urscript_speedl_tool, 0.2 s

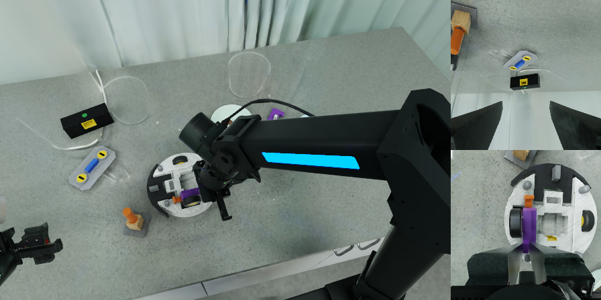R -43 594 257, -29 95 8, -30 -17 94, 8. L -335 500 138, -13 70 70, -99 -1 -17, 54. Camera 713, 1 85 52, 100 -1 0

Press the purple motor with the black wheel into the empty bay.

speedl(in_tool([-0.006, 0.017, 0.012, 0.48, -0.01, 0.13]), a=5) # right
rq_move(255) # right
speedl(in_tool([0.000, 0.000, 0.000, 0.00, 0.00, 0.00]), a=5) # left
rq_move(88) # left
